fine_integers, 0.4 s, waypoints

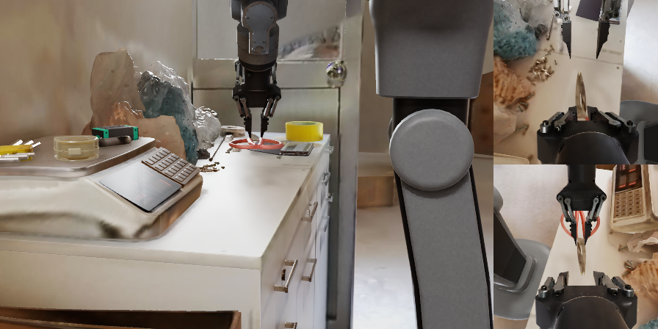R 350 -69 144, -11 49 -87, 98 22 0, 44. L 334 17 99, 11 -49 -86, -98 -22 0, 19. Camera 94 1233 276, 20 -96 -19, -98 -21 0
35015,-6948,14388,-16891,-21022,-4481,4377,33382,1708,9887,21529,-17177,5785,1917

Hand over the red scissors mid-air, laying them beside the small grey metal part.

35025,-6960,14376,-16883,-21018,-4496,4264,33613,181,9737,21542,-17192,5842,0
